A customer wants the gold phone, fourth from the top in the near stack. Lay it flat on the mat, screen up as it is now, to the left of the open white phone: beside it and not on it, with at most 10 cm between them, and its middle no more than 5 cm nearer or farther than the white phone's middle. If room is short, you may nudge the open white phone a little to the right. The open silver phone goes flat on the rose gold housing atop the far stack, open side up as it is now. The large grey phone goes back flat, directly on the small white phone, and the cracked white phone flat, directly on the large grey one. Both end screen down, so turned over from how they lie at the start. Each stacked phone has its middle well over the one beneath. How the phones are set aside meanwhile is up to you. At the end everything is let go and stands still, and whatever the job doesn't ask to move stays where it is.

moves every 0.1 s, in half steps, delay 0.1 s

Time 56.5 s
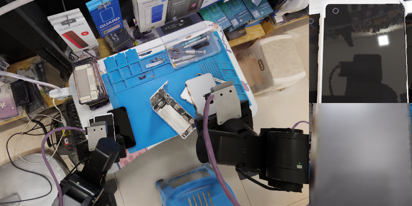C581 R536637269482583552593497537076 L459683249495586551599497513090

L500500500500500500462
L500500500500500500480
L500500500500500500486
L500500498500500500486
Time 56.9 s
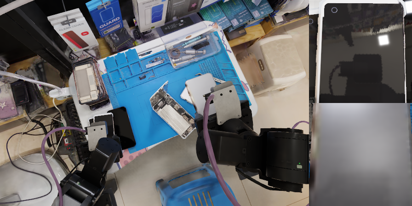C581 R536637269482583552593497537076 L459683249495586551599497513066

L500500498500500500486
L500488500
L500478500
L510454501500496500490
L523430508500492500490
L553432520504482499490
L572446527506470500490
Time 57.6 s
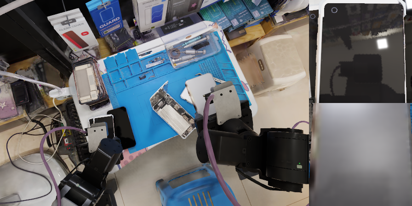C581 R536637269482583552593497537076 L462679248495587549599498514066

L558472517503468503490
L552486515503466503490
L555486518508464502490
L568486524508468500490
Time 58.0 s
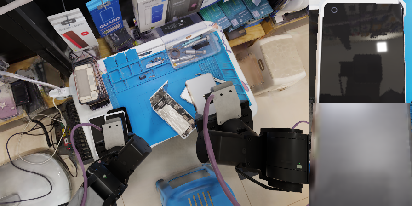C581 R536637269482583552593497537076 L473677250489588546597499524066

L577490528511474499490
L572494527510478501490
L564498523510484502490
L541492517508488502490
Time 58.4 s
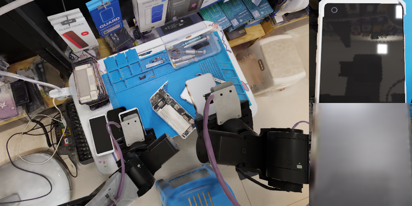C581 R536637269482583552593497537076 L487678253485588546594498534066

L527500515508490502490
L517506515507492504490
L520514518507496506490
L520508518507498504490
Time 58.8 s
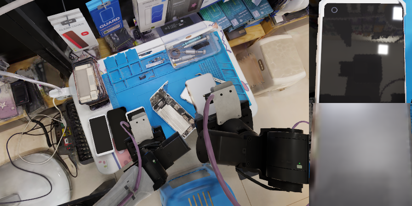C581 R536637269482583552593497537076 L491682254483588545592498538066

L518502519508498502490
L516498519510500501490
L512500518508500500490
L509504513506500501490
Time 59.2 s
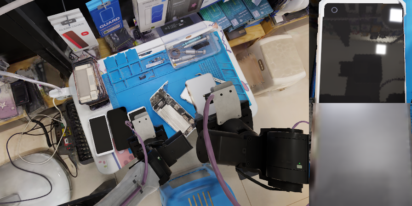C581 R536637269482583552593497537076 L492684255482587545592499539066

L508508510
L504510507
L504508507
L503502505
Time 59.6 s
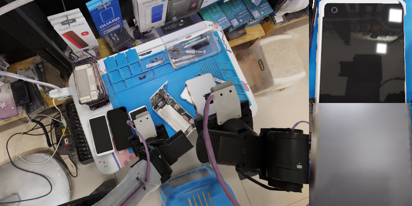C581 R536637269482583552593497537076 L493686256482587546592498539066

L501500504
hold
hold
hold
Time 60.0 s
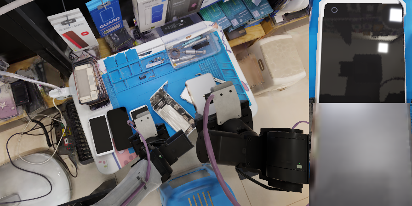C581 R536637269482583552593497537076 L494687256483587547592497539066

L498498500501502504514
L500496500501502504511
L504486501504502501508
L507476504505502497500
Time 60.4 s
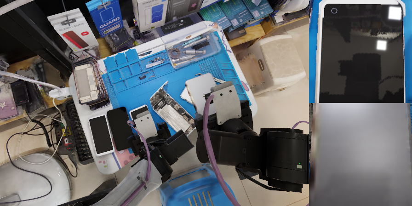C581 R536637269482583552593497537076 L494687256483586548592497539077

L512450509511500488500
L517424515515500481500
L498406508516502479500
L471406499511502482500
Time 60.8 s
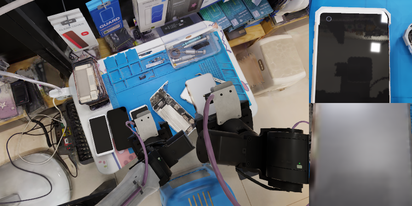C581 R536637269482583552593497537076 L496681258488585552592490538077

L463440491504502493500
L444460484496504501500
L431472478488506505500
L416466472486508507500
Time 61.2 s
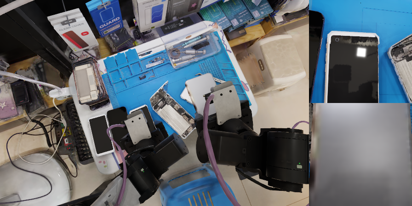C581 R536637269482583552593497537076 L491670258493583556591482538077

R492500498 L415456470486508505500
R483498496 L419456469486512505500
R475496494 L418462464484512506500
R479494495 L442478470486512507500
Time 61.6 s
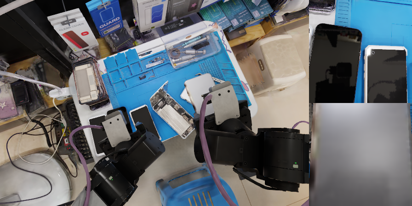C581 R535637269483584552593496537076 L478662255492584554591484539077

R463490491 L442480469484512506500
R446486486 L438478468484514506500
R426484483 L422468465484512504500
R448490487 L446474470487512501500
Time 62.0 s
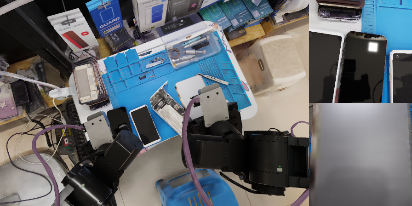C581 R529636267482584551592497538076 L470658253491586550591487539077

R451490489 L448476468487514503500
R443486487 L444476467485516502500
R426482483 L431462470487514501500
R447488488 L455464476492514500500
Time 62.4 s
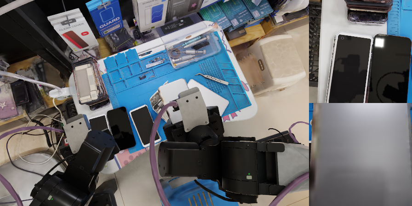C581 R516635264481584550592498538076 L457653249489588546592491539077

R455490490504504499490 L462458480492518500500
R453490490505504497490 L456458478490518499500
R431486486507504498490 L438448478492514498500
R451492489507502498490 L459456481497516497500
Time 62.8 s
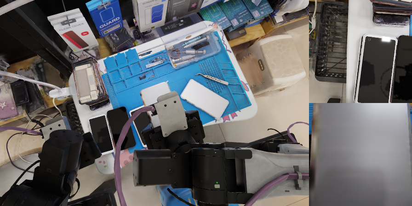C581 R505633261480584550592500538076 L446648246488590541592494539077

R459508491505502495490 L466458481495520497500
R463518492506504493490 L462458480492522498500
R445522490505504495490 L443448479494518499500
R459520490505502495490 L465458485497520497500
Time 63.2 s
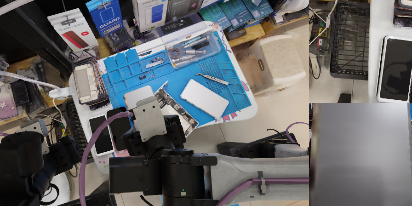C581 R495634259480584550593500538076 L436643243488592538592496539077

R465534491505502497490 L469462486497522497500
R465542493507502498490 L467462485495522497500
R449554491506502500490 L450452485497518497500
R457542491506502501490 L469460492500520498500
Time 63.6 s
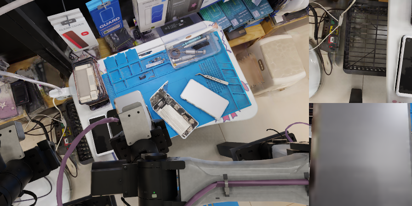C581 R489639258482585550592497538076 L428638241488593534592498538077

R455542490505502503490 L489472495503522497500
R451540491505502505490 L499476496503520497500
R438550490505502503490 L492472498503516497500
R454542492506502501490 L493474502505512497500
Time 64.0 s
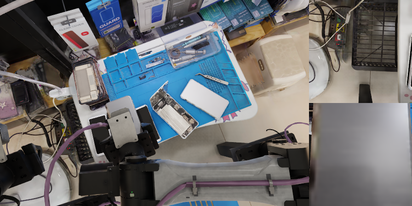C581 R481649256482585550592497538076 L421634238489594531594499535077

R457546491 L503480505507512498500
R455546490506502501490 L509484504507510498500
R441552489505502503490 L509484506509508498500
R457544491506502501490 L509484506509506498500
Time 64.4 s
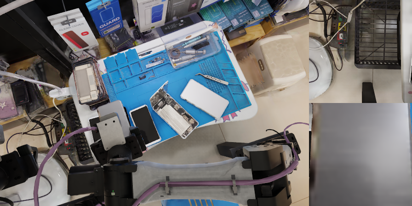C581 R474656254482585550592497538076 L420634238490595530594500533077

R461548490 L508484508509506498500
R459548490 L507484506509506498500
R447556488506502501490 L505486505507504498500
R465546491506502500490 L502492500
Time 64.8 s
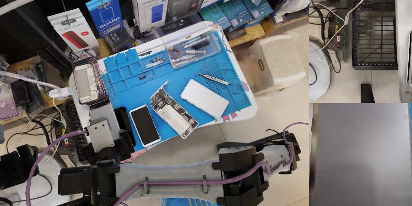C581 R464666252481584550593498538076 L421632239492594533595498530077

R473548493507502498490
R479542495507502498490
R474538495506502500490
R483538496507500498490
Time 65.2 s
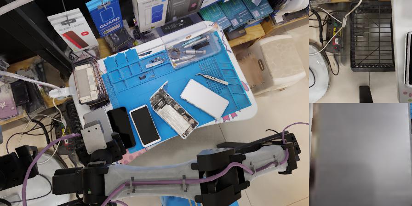C581 R458674251481584550593499538076 L421631239493594534596497529077

R492536498507500498490
R498532500507500498490
R500526500507500498490
R502526500507502498490
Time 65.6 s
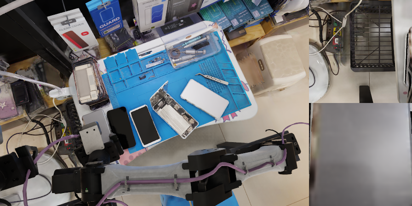C581 R456678250480584550593499538076 L421631239493594534596497529077

R504530501505502495490
R506526501505500495490
R506524501507500498490
R504520501506500500490
